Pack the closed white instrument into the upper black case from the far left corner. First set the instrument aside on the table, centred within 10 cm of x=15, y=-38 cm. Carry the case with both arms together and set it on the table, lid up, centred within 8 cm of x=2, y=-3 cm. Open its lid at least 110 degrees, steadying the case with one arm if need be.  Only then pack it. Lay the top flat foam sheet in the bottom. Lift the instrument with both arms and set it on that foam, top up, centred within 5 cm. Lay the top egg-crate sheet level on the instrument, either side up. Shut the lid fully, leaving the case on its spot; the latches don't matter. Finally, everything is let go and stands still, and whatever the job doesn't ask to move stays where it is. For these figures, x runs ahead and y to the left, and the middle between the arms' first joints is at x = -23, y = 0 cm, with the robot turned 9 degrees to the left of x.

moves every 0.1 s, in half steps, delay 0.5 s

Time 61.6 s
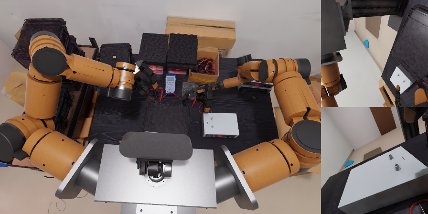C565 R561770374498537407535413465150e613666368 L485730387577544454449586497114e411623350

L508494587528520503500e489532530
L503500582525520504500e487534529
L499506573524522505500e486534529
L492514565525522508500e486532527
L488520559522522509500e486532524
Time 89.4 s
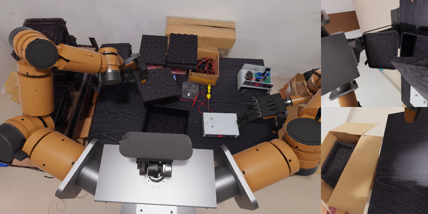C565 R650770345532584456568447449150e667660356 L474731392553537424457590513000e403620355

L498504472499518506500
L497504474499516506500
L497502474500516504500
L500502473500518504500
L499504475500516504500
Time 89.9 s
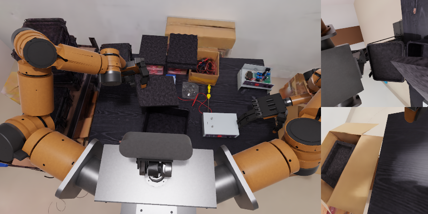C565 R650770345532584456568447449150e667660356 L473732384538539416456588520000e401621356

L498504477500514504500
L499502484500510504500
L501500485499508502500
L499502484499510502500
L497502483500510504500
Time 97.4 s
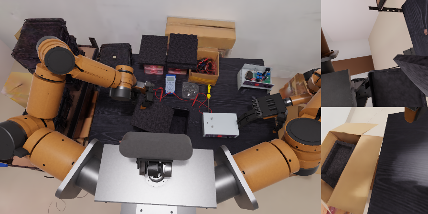C565 R650770345532584456568447449150e667660356 L470750362497536407451581533000e412632358

L497528501493496501500
L497528501493494501500
L497524501495496502500
L496522503498498499500
L495522502
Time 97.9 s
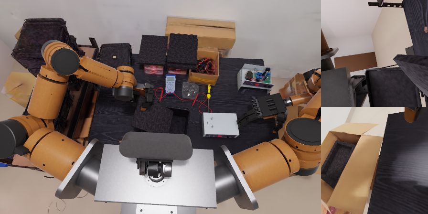C565 R650770345532584456568447449150e667660356 L470757362501530405449582525000e413639362

L493522501499500497500
L495522502
L495512502498500499522
L498504499498500499522
L500500500500498500513
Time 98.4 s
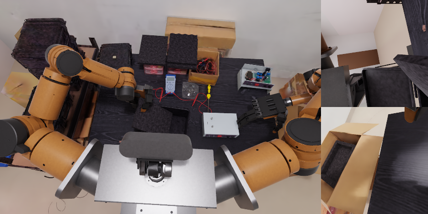C565 R650770345532584456568447449150e667660356 L469763363504526404449583520000e413645365

hold
hold
hold
L500500500500500500523
L500500500500500500523
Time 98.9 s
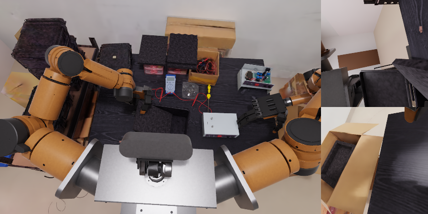C565 R650770345532584456568447449150e667660356 L468767363505525403450584520024e412647366

L497498501500500500530
L495496502500500500521
L487490498500500504510
L482482495503500508500
L482480495502500510500
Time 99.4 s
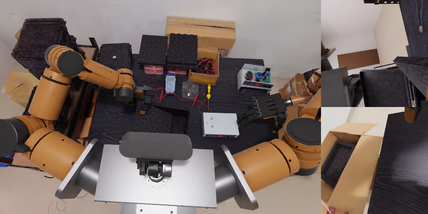C565 R650770345532584456568447449150e667660356 L468767363505525403450584520043e412647365

L482480495502500510500
L487482495503500508500
L485482495503502508500
L483480494502500510500
L482480495502500510500
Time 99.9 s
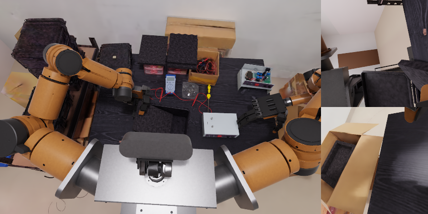C565 R650770345532584456568447449150e667660356 L465764363504526404446582520072e412644364

L482480495502500510500
L482480495502500510500
L490488497
L496486498500500504504
L497476496501500507500
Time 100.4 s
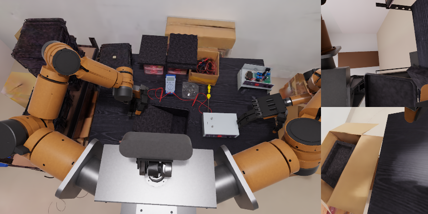C565 R650770345532584456568447449150e667660356 L460759361501528404439576521072e413640362

L499472497503500508500
L497472496502500510500
L497476496502500510500
L511482496
L521484497501502503500
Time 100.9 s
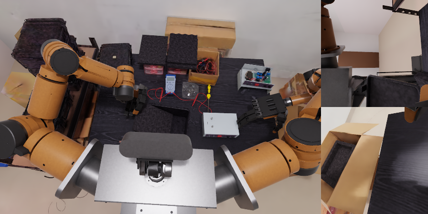C565 R650770345532584456568447449150e667660356 L457754360499529404433571522075e413637360

L524484497501500503500
L522488496501500503500
L522498496
L525506495
L525508495499500497500
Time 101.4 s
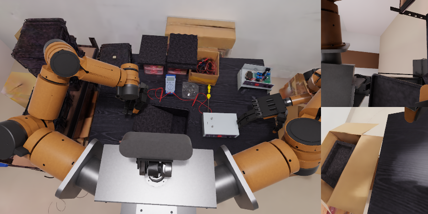C565 R650770345532584456568447449150e667660356 L458748359497530405429566523076e416635357

L525510495e502520510
L515506496e496518512
L516506495499500497500
L522508496498500495500
L525510495
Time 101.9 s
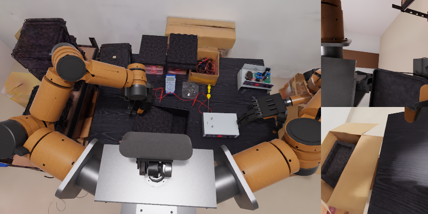C565 R650770345532584456568447449150e667660356 L464747358496531405428565524076e420638355

L525510495499500497500
L515506496
L515506496499500497500
L522508496500500496500e500518509
L525508495500500496500e500522509
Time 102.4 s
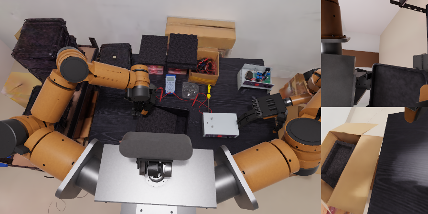C565 R650770345532584456568447449150e667660356 L470749357497530405430568523076e421643356

L523508494498500495500
L515506496
L512492499
L513480497499500497500
L515478496
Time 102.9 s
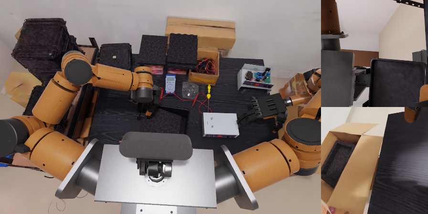C565 R650770345532584456568447449150e667660356 L476751356498530405432570523076e423647356

L507476499
L500474500e484492510
L497472501e483490512
L498472499
L499472502
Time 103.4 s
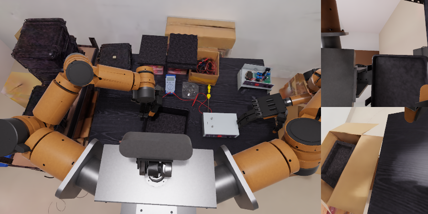C565 R650770345532584456568447449150e667660356 L480749355499529404434572522076e424648356

L499484502
L500496500
hold
hold
hold
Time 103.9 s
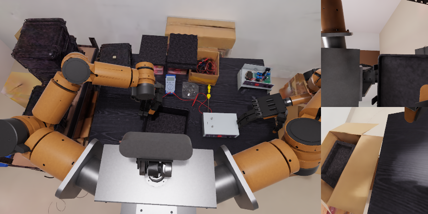C565 R650770345532584456568447449150e667660356 L480742355499529404434572522076e422646357

L501500503501502498500e496498503
L508506511504510496500e498502504
L517516520509518491500e501510503
L525524526513526488500e503514504
L531526531518534487500e504520504
L540530531520540483500e504524504
L547530531522548482500e506528505
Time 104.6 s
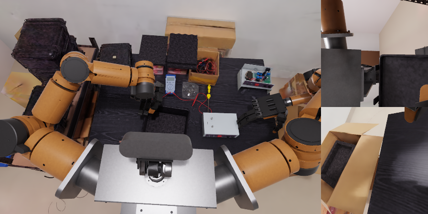C565 R650770345532584456568447449150e667660356 L480741356498530405435572524076e422645357

L557528529524552483500e508534502
L566526520523558480500e510536503
L571524511524562479500e507536504
L573520501525564481500e506538501
L575516489525566481500e509538500
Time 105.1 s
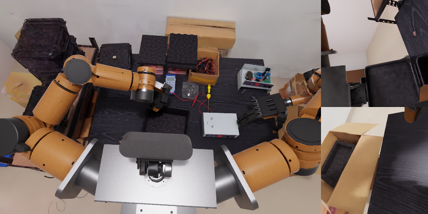C565 R650770345532584456568447449150e667660356 L489747364474546415457573553076e423650358

L576512478525566481500e504536500
L572508469525564481500e504536500
L566504457522560482500e503532499
L557502453522556484500e504530497
L551502452519550485500e504528497
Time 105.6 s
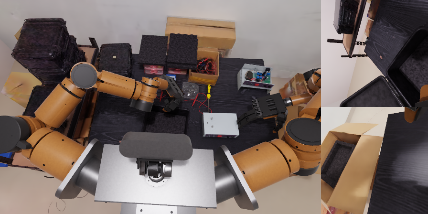C565 R650770345532584456568447449150e667660356 L508753369446570454510560580076e425659358

L541502454515544488500e504524497
L530500459512536490500e502520496
L521498468508526493500e501514498
L513500479504514496500e501508498
L505500491e501504498
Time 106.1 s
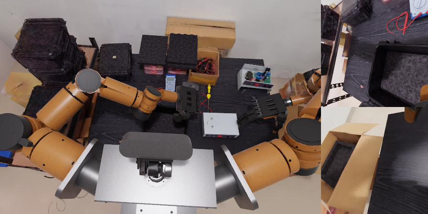C565 R650770345532584456568447449150e667660356 L526754359447585505563536569076e426668358

hold
hold
hold
hold
hold
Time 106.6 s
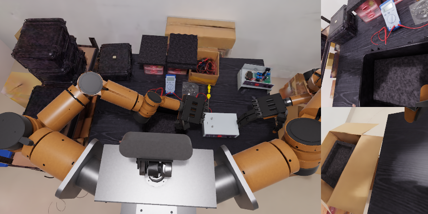C565 R650770345532584456568447449150e667660356 L532754351457587524580525554076e426672357

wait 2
R500502500500500500464 L500502500500500500530
R500504500500500500464 L500504500500500500530
R500508500500500500490 L500516500497500501511
R500510500500500500492 L500526500
R501512498 L500528500496500500500
R500512500 L500528500493500501500
R500512500 L499530502
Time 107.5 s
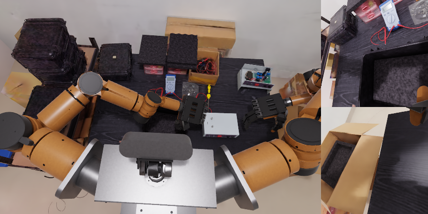C565 R650770345532584456568447449115e667661356 L532754351457587524580525554100e426673357

R500508500 L499520502498500499500
R500508500 L500520500496500500500
R500512500 L500526500
R501512498 L500528500496500500500
R501512498 L500530500494500499500
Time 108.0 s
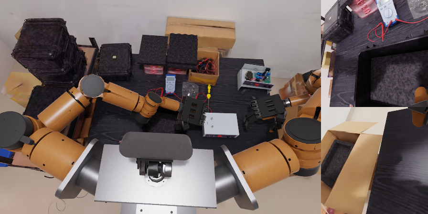C565 R650773345532584456568447449106e666664356 L532760351456588521580528553106e427676357

R500512500 L499528502496500500500
R500512500 L498526499
R500508500 L500518500497500501500
R500508500500500500506 L501516498
R500508500500500500506 L501516503
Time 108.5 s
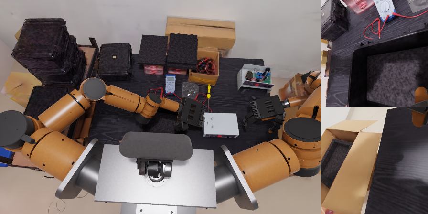C565 R651776345532584456568447449106e665666357 L533767352457588517580529552106e427681355

R500508500 L500518500
R500508500 L498516499
R500508500 L499516497
R500506500 L501514498
R498506499 L500512500
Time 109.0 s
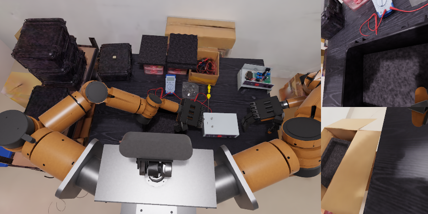C565 R651778345532584456568447449111e665669358 L533772352456589515580531551106e428684354

R498506499 L500510500
R500504500 L500510500
R500504500 L500508500
L500506500
R500504500499500502510 L501506498500500500514
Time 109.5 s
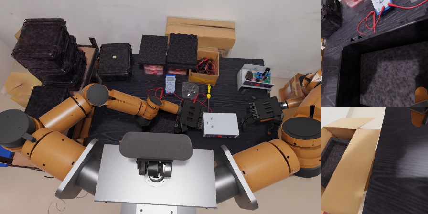C565 R651780345532584456568447449112e664671358 L532776352456589515580531551106e428687352

R500504500500500500510 L501508498500500500514
L498508499500500500505
R500502500 L498506499
L500504500
R500502500 L500504500
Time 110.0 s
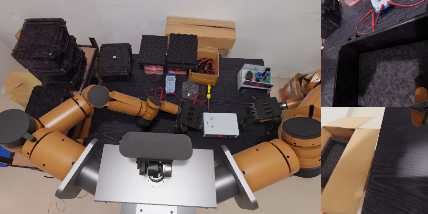C565 R650781345532584456568447449115e664672358 L533778352456589515580531551111e429689352

R500504500 L500506500
R500504500 L500506500
L500504500
R500504500 L501504498
R500504500 L501506498
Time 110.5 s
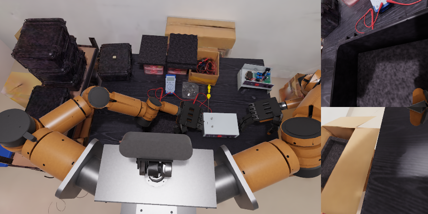C565 R651781345532584456568447449121e664673358 L532780352456589515580531551120e429690351

L500506500
R500504500 L500506500
R500504500500500500515 L500502500500500500515
R500502500500500500515 L500500500500500500515
R500500500500500500505 L500500500500500500505
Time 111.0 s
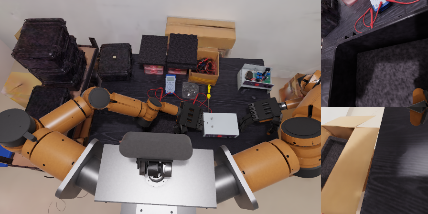C565 R650782345532584456568447449121e664674358 L532781352456589515580531551120e429691350

hold
hold
hold
R500500500500500500515 L500500500500500500515
R500500500500500500515 L500500500500500500515
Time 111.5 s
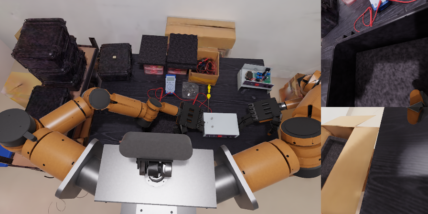C565 R650783345532584456568447449136e664674358 L532782352456589515580531551135e429692350

R500500500499500502507 L500500500500500500507
hold
hold
hold
hold
hold
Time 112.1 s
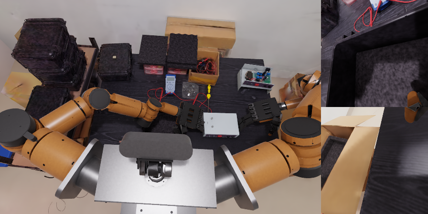C565 R651783345532584456568447449147e664674358 L532782352456589515580531551147e429692350

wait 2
R496488500 L503488499
R493476501 L504476500
R495482502 L504482502
R499482502 L502482501
R499474502 L501476498
R499472502 L502470501
R497472501 L501470503
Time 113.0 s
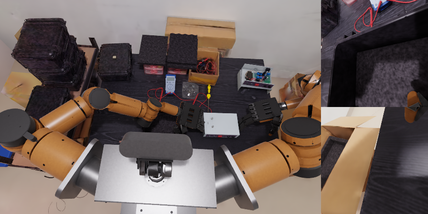C565 R651781345532584456568447449146e664673358 L533780351456589515580531551147e429690350

R497476501 L501474503
R499474502 L502476501
R499472502 L500472500
R496472503 L500470500
R497472501 L502470501
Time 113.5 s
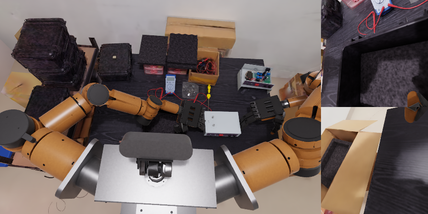C565 R650775345532584456568447449145e665666357 L533774351456589515580531551146e429685352

R499472502 L502472501
R499472502 L501472503
R499470502 L501470503
R497470501 L502470501
R497472501 L500470500
